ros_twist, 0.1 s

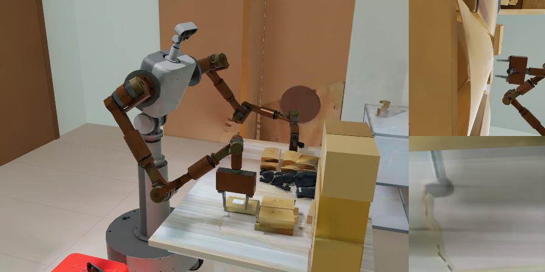R 612 -312 61, 0 0 -100, 99 12 0, 84. L 697 339 72, 26 -94 -21, 6 -20 98, 83. Base. Camera 1118 -1680 892, -40 85 -34, 90 43 0

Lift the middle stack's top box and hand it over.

right_twist: {linear: {x: 0.000, y: 0.000, z: 0.000}, angular: {x: 0.00, y: 0.00, z: 0.00}}
right_gripper: {position: 0.084}
left_twist: {linear: {x: 0.006, y: -0.009, z: -0.001}, angular: {x: 0.00, y: 0.00, z: 0.00}}
left_gripper: {position: 0.084}
cmd_vel: {linear: {x: 0.000, y: 0.000}, angular: {z: 0.00}}
